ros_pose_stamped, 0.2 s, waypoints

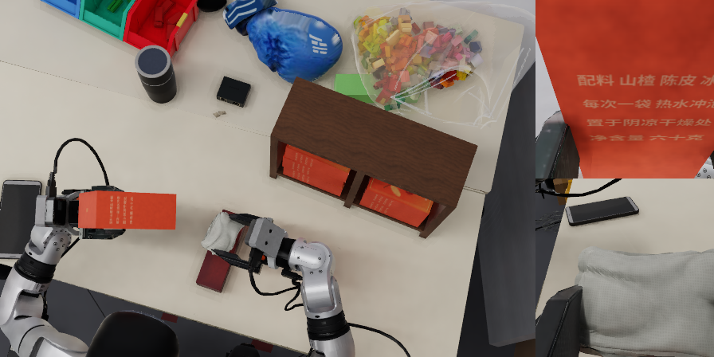R 278 -28 184, 2 98 -22, 100 -3 -2, 55. L 240 118 306, 7 -76 65, -94 -27 -22, 49. Camera 42 -174 1392, 28 8 -96, 30 -95 0
right_pose: {position: {x: 0.2778, y: -0.0284, z: 0.1841}, orientation: {x: -0.564, y: -0.539, z: -0.443, w: 0.441}}
right_gripper: {position: 0.0548}
left_pose: {position: {x: 0.2400, y: 0.1180, z: 0.3062}, orientation: {x: 0.263, y: -0.324, z: 0.754, w: 0.508}}
left_gripper: {position: 0.0493}

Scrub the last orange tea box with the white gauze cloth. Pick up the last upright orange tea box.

right_pose: {position: {x: 0.2797, y: -0.0294, z: 0.1268}, orientation: {x: -0.620, y: -0.585, z: -0.378, w: 0.361}}
right_gripper: {position: 0.0162}
left_pose: {position: {x: 0.2356, y: 0.1238, z: 0.2965}, orientation: {x: 0.305, y: -0.347, z: 0.737, w: 0.493}}
left_gripper: {position: 0.0061}
